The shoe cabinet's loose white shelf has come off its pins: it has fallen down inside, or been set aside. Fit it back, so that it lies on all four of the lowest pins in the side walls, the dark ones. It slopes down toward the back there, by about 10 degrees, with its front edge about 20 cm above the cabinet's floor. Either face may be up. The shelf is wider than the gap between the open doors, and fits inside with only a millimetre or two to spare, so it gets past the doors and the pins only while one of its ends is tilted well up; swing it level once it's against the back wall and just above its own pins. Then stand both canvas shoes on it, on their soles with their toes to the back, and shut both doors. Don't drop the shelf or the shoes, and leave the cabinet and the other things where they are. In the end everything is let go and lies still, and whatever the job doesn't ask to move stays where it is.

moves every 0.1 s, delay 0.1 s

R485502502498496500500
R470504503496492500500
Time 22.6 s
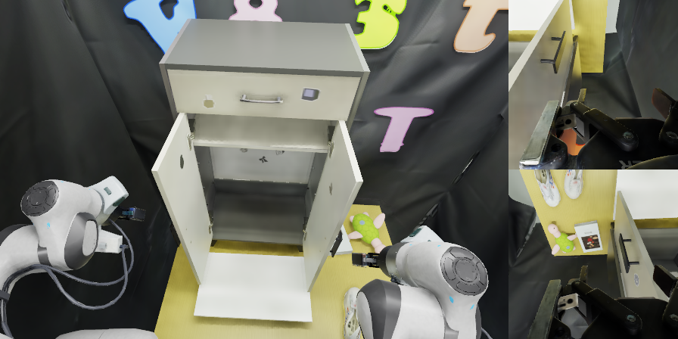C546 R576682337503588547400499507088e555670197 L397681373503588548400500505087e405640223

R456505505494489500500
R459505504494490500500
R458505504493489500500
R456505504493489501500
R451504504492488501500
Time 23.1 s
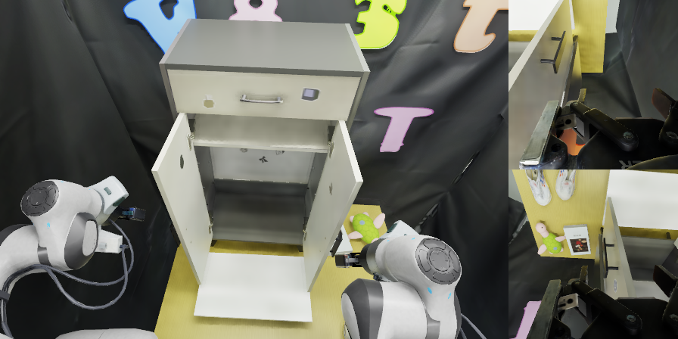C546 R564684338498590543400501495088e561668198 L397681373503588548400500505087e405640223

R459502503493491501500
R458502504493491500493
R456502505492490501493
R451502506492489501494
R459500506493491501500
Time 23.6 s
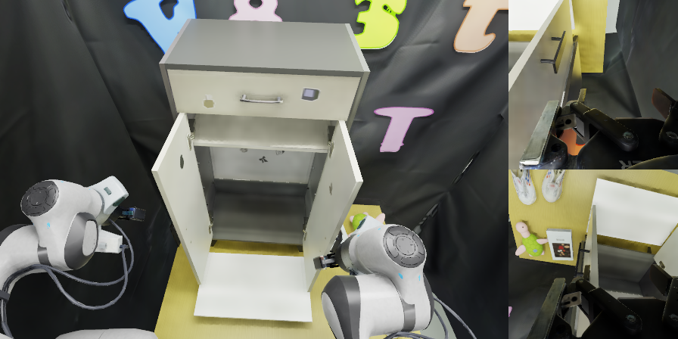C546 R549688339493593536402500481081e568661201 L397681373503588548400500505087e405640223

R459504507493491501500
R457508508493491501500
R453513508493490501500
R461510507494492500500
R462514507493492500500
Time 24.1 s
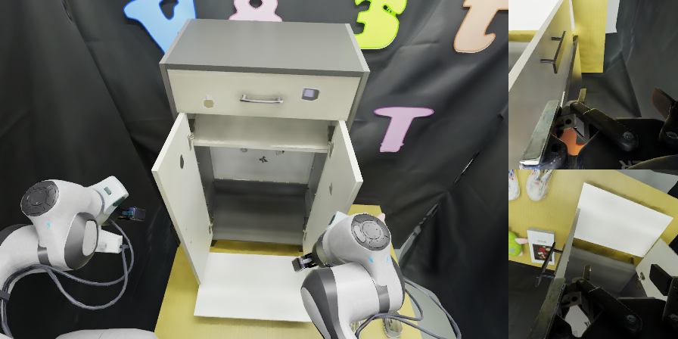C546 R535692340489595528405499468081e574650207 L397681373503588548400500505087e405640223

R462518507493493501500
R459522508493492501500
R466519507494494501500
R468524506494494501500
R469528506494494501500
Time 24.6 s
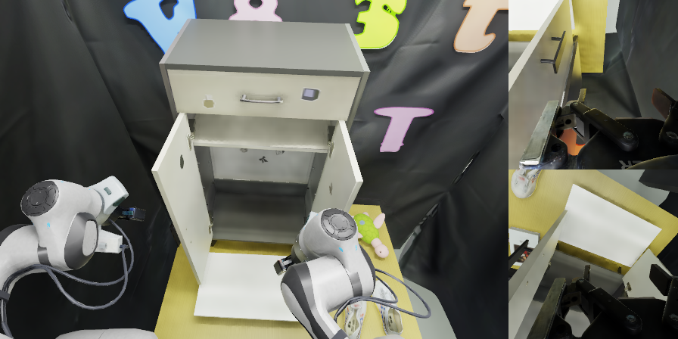C546 R523701341488597520409497460081e576640216 L397681373503588548400500505087e405640223

R467534506494493502500
R472529505495494501500
R473533504494494501495e489472533
R473534505494494501495e486471536
R472538505494493502495
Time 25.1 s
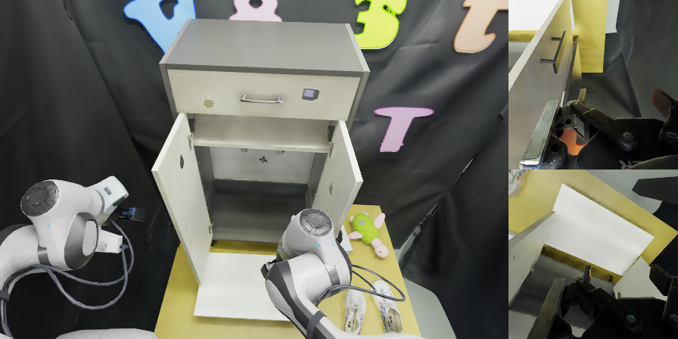C546 R514712343487598513411494454079e574630227 L397681373503588548400500505087e405640223

R477532505495494501500
R476535505495494501500
R473536505495494502500
R470539505494494502500
R475533504495495502500
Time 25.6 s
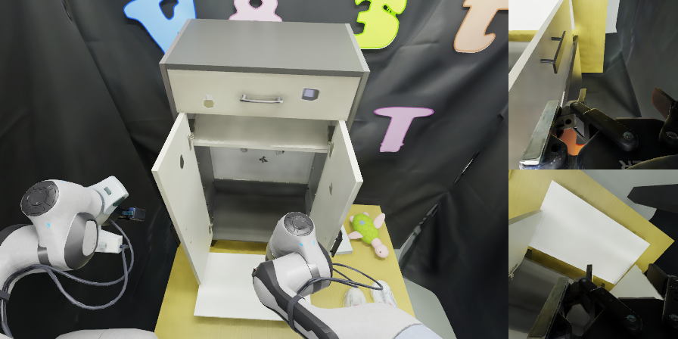C546 R506725344486599508414491449076e569621240 L397681373503588548400500505087e405640223

R475535504494494501500
R473535505495494501500
R468537506494493502500
R471530506495494502500
R471532506495494501500
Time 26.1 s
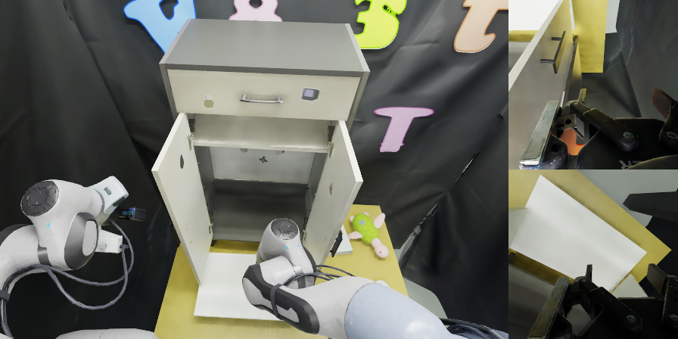C546 R499738344485599502418489445076e563615256 L397681373503588548400500505087e405640223

R470535506495494500500
R468539506496493500500
R471532505496495501500
R472535503497494500495
R472537502497494499495
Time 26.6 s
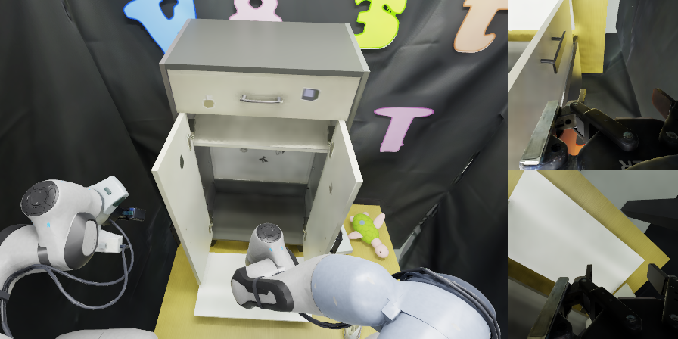C546 R492751345487599497421488440076e553613274 L397681373503588548400500505087e405640223

R470541501498493498500
R475534501499494498500
R476536499500493496500
R477538497502494495500
R476540494503494494500
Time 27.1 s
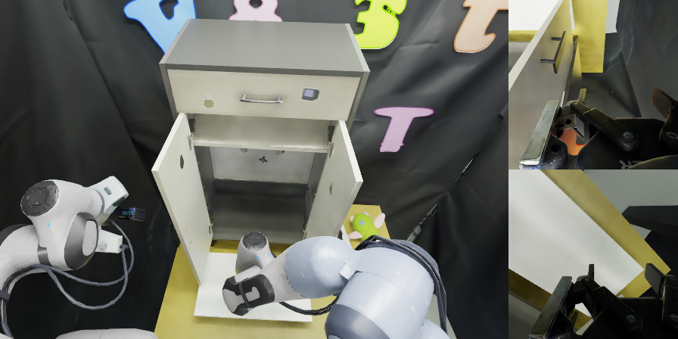C546 R485764344491599495426490434071e544615289 L397681373503588548400500505087e405640223

R476543488506493492500
R478545485507492490500
R483534489506495492500
R487531487508495491500
R491528487512494489500
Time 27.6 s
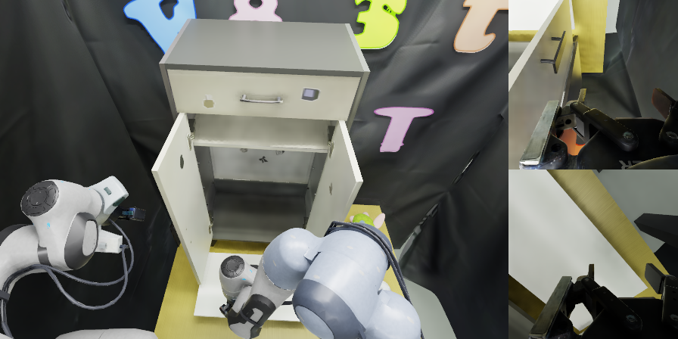C546 R480779337502600503432503427071e532621299 L397681373503588548400500505087e405640223

R495525483516493487500
R496524478518493485500
R499520475520493484500
R501516477521493483500
R503513478523493483500
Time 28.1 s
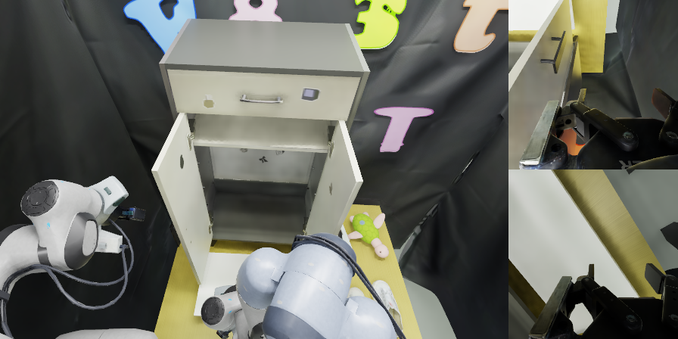C546 R480788327517596523442529424071e519625294 L397681373503588548400500505087e405640223

R504512479523493484500
R504512479524493484495
R504512478524493484495
R503513476524493484495
R503514475523493484500e459537465
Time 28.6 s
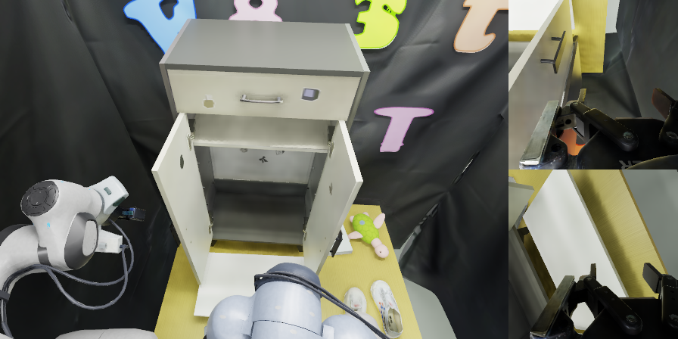C546 R484792316533580550457560432066e507631279 L397681373503588548400500505087e405640223

R503516477523494484500e457544465
R503518480523495484500
R501520488524496485500
R500522494525496486500
R498524503526497487500
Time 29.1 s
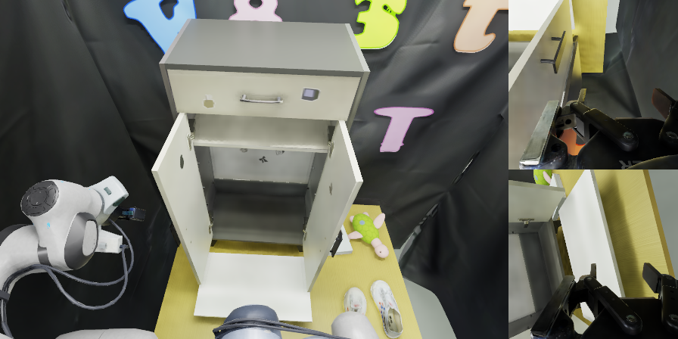C546 R487796308539555574477584450066e494645266 L397681373503588548400500505087e405640223

R497526510527498487500
R496525516526498488500
R495524519523499490500
R495520520520499493500
R495513514514500496500
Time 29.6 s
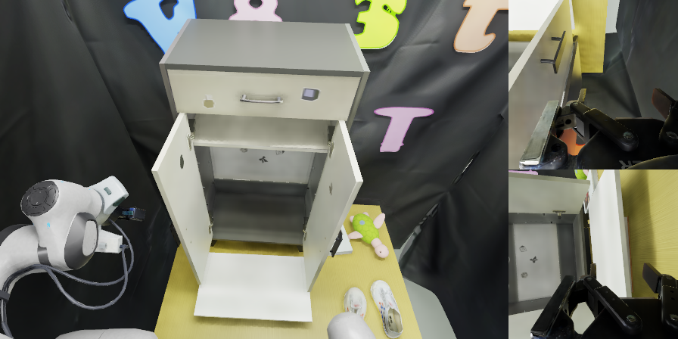C546 R487804312541524588493597477066e484669255 L397681373503588548400500505087e405640223

R495508511512501497500
R496504508511501497500
R496501508511501498500
R497502507510500497500
R497504507510500497500
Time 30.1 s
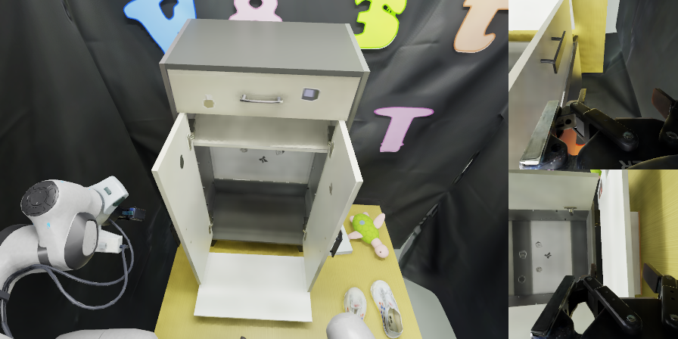C546 R486808317541511591497599489066e481683252 L397681373503588548400500505087e405640223

R498504507510500497500
R498504506509500497500
R498503504507500498500
R499501502505501499500
R499498500504501499500
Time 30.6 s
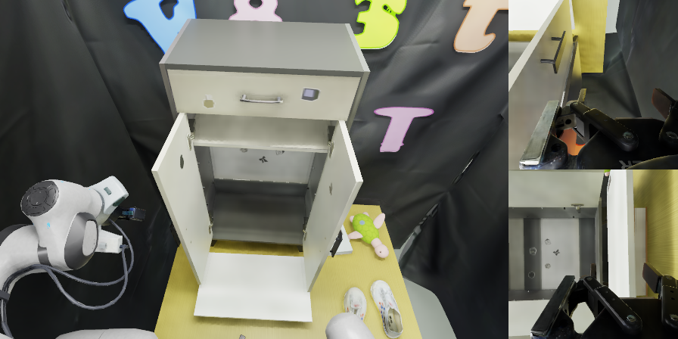C546 R485810319540502592500600498066e481691251 L397681373503588548400500505087e405640223

R499496499503501500500
R499495499
R499495499
R499496499
R500498500
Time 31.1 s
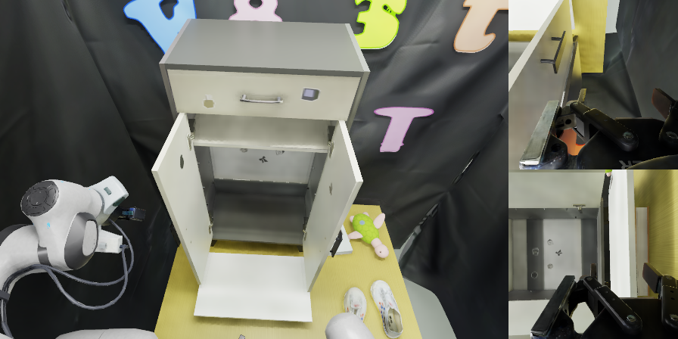C546 R485810319540501592499600500066e481692250 L397681373503588548400500505087e405640223

hold
hold
hold
hold
hold
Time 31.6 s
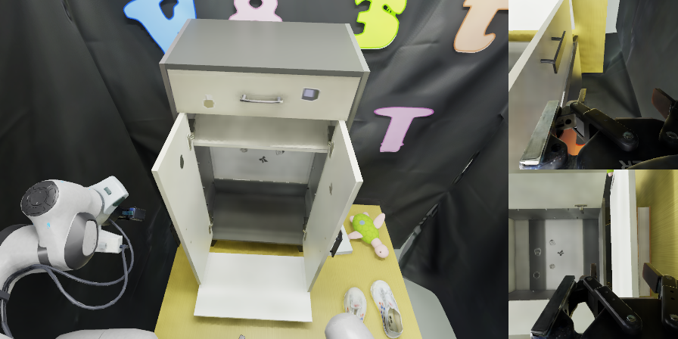C546 R485809319540500591499600501066e481693249 L397681373503588548400500505087e405640223

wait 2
R502507510
R504515521500500499500
R507521531
R508527538
R509527540
R507524541499499499500
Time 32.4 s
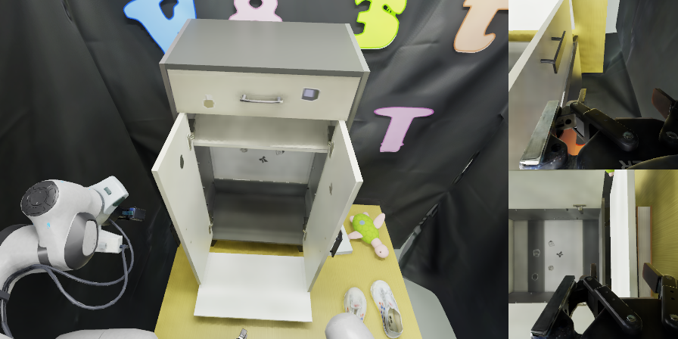C546 R487813327542498591500600502066e481697251 L397681373503588548400500505087e405640223

R506519540498498499494
R505516539498498500494
R505512538498498500490
R505509537498498500495
R506507537497498500491e496501526
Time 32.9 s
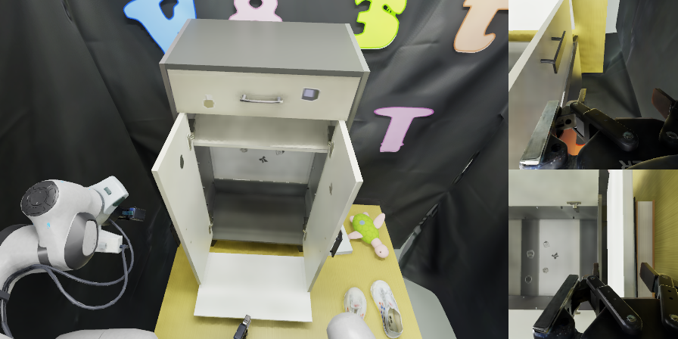C546 R490818341542496591502600503058e480704257 L397681373503588548400500505087e405640223

R507506536497498501495e496499527
R506506527497498501500
R506505523497499501500
R505505520498498502500
R504505519498498502500
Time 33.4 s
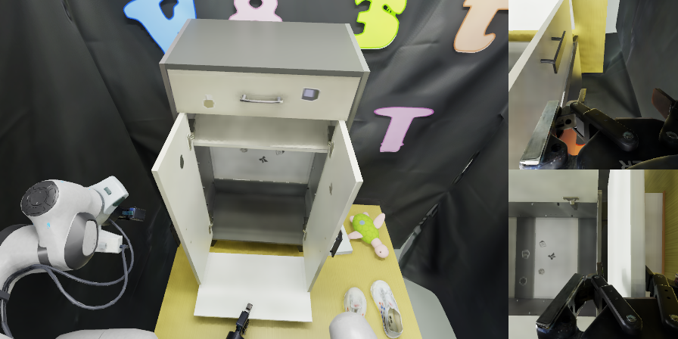C546 R492818351542496590502600503051e479705263 L397681373503588548400500505087e405640223

R504505519498497501500
R504505515498497501500
R503505510498498501500e499496514
R503505508498498501500e499496513
R504505508498498502460
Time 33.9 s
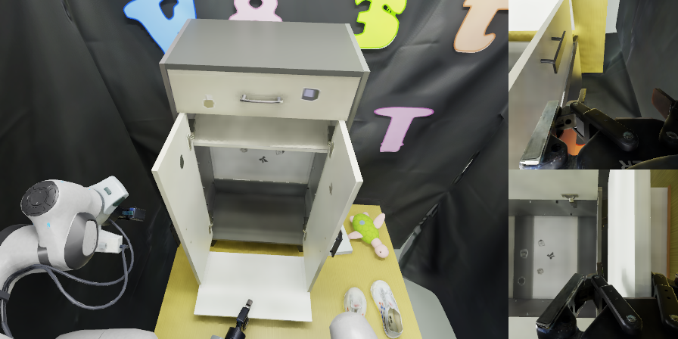C546 R492818355542496591503600503051e479705265 L397681373503588548400500505087e405640223

R504505507498499502460
R504504506498499502460
R505502505499499502466
R503497504500499501481
R502495503501499500484
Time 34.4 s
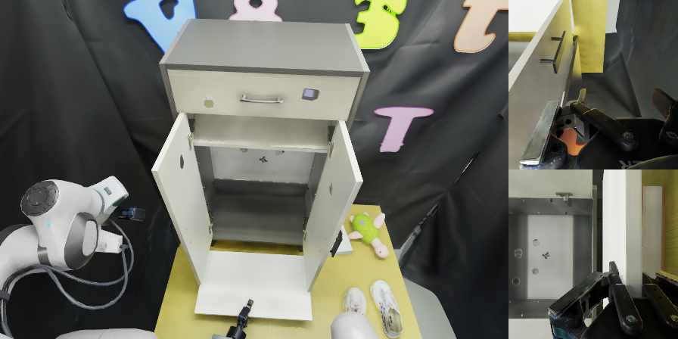C546 R492821356541499591502600500016e478705267 L397681373503588548400500505087e405640223

R502495501501499500484
R502495499500500500484
R502495499
R501495498
R501495498
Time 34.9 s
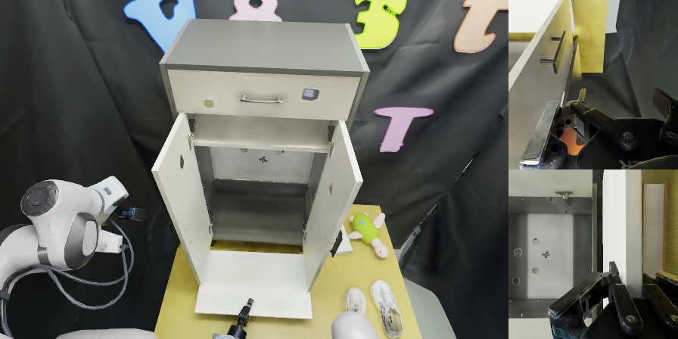C546 R492821357540499592501600500016e478705268 L397681373503588548400500505087e405640223

R501495498
R501491497502500500490
R501487496503500500490
R500483496505500500490
R499478495506500499490
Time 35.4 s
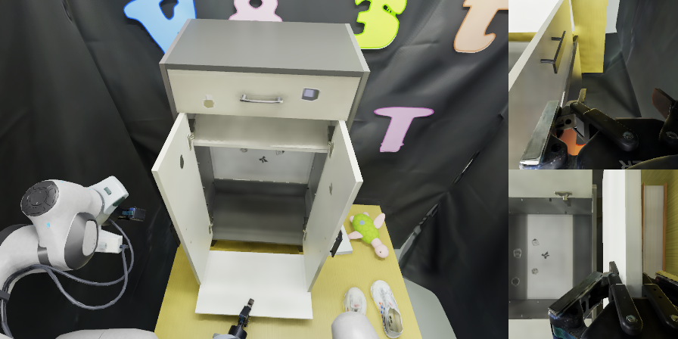C546 R493820357540499592501600500016e478705269 L397681373503588548400500505087e405640223

R498478497506500499490
R497479498506500499490
R497479499506500499490
R497479499506500499490
R497479499506500499490
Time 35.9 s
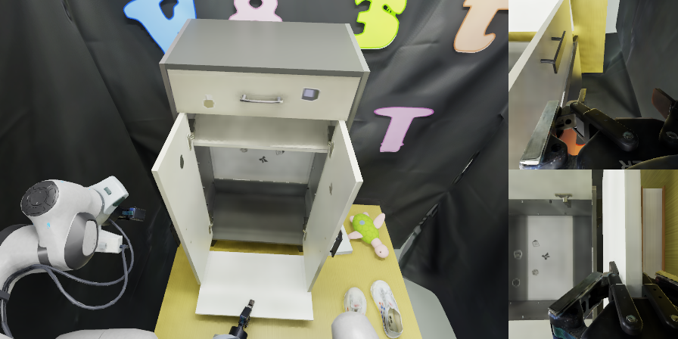C546 R493820356540500591500600500016e478704268 L397681373503588548400500505087e405640223

R497479499506500498490
R497480499506500498490
R498483499505500498490
R499489500503500499490
R501495501
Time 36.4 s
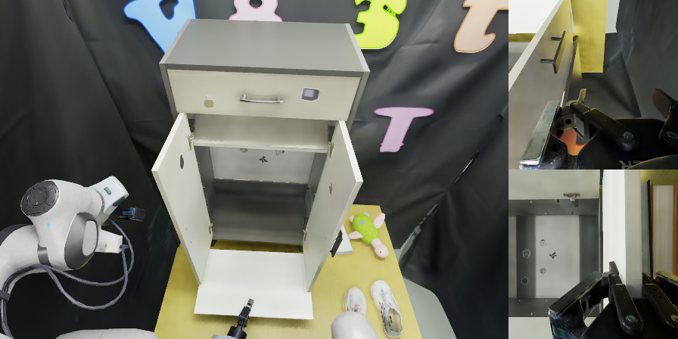C546 R492816355540495591501600505016e478703267 L397681373503588548400500505087e405640223

R501499503
R501501503
R501503503
R501503502
R500503502
R500503501
R500503501
R500503501
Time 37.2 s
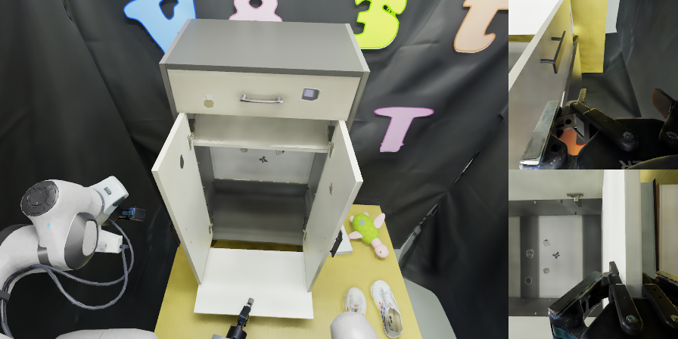C546 R493814356540494591501600506016e478702266 L397681373503588548400500505087e405640223

R500503500
R500503501
R501502501
R501502501
hold
hold
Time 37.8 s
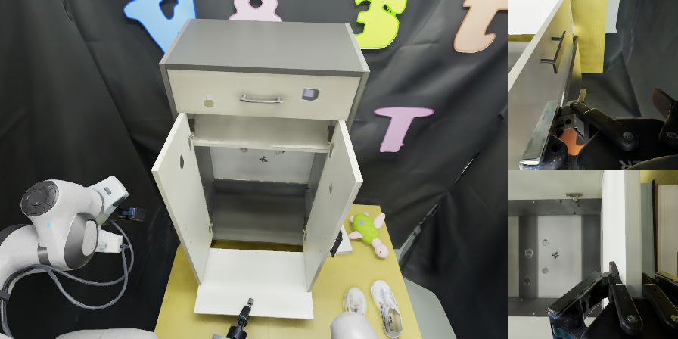C546 R493815356540495591501600505016e478702266 L397681373503588548400500505087e405640223

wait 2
R498501500
R498501500
R489502499
R480504498499499499490
R472504496498498498490
R468503495498498496490
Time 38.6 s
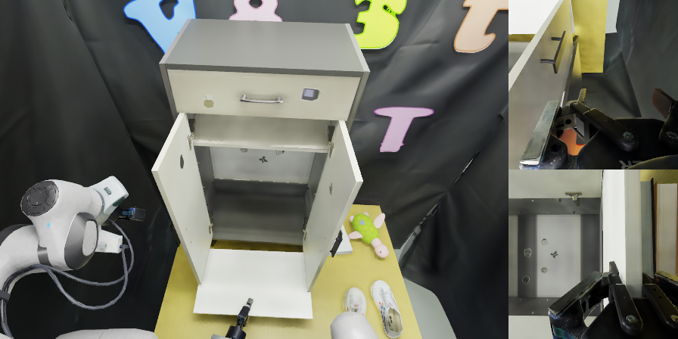C546 R491815356540496592502600504016e478703266 L397681373503588548400500505087e405640223

R474498493499498493490
R480493491500499489490
R488488490500499486490
R493485489501499485490e500500500
R496480489501500484490e500495500
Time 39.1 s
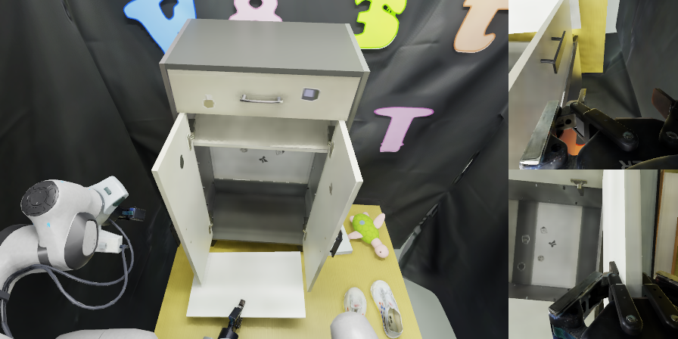C546 R484814354539495592512599501016e478703266 L397681373503588548400500505087e405640223

R497475490500500483490
R497469491500500482490
R498464492499500482490
R502457492499500481490
R506452492499500481490
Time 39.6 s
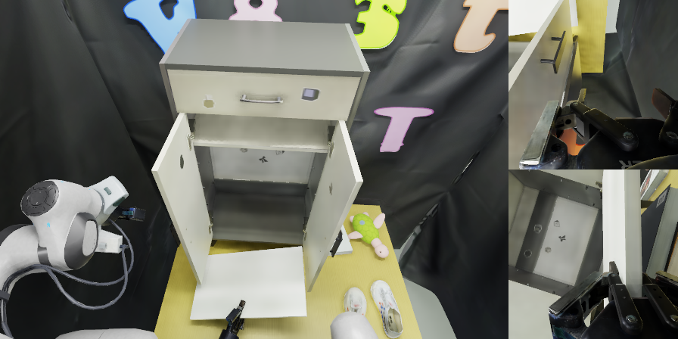C546 R485807351539485591534594501016e478701265 L397681373503588548400500505087e405640223

R510445492499500481490
R512441492498499481490
R511433493498498482490
R510426494498498484490
R506420495498498488490
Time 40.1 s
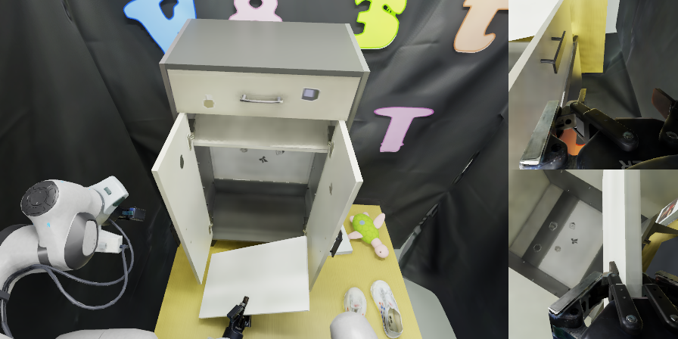C546 R489791350538477589554584499016e478691264 L397681373503588548400500505087e405640223

R503417496498498492490
R500415498498497495490
R499415500498497496490
R499416504497497497490e531415507
R500417508497497497490e536418511
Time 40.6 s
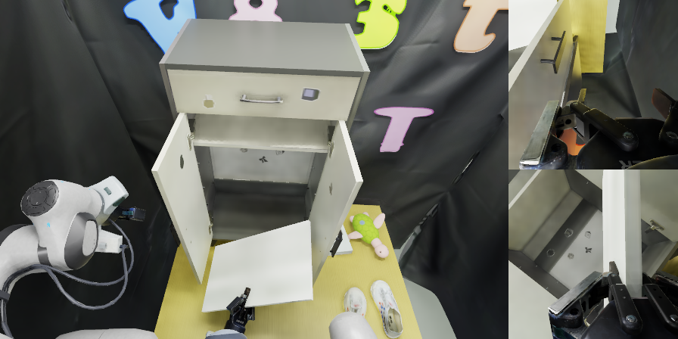C546 R491766350537473589562578498016e482669264 L397681373503588548400500505087e405640223

R500421517497497498490
R501424525497498499490
R501430536497499500490
R501435544497499500490
R500442551497499501490
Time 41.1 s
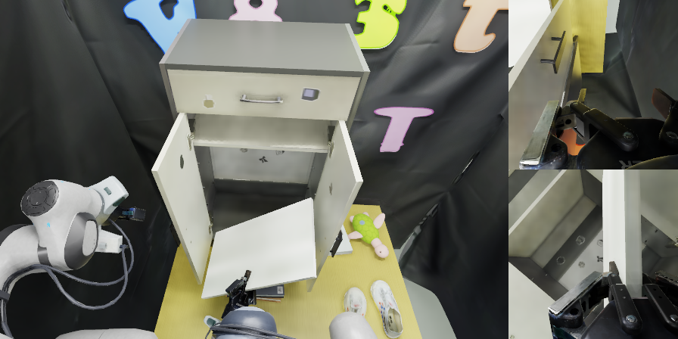C546 R492741357537474589565576496016e493647268 L397681373503588548400500505087e405640223

R499448555497499502490
R497457554497499502490
R495464551497498502490
R492469545497498502490
R490473544497497501490
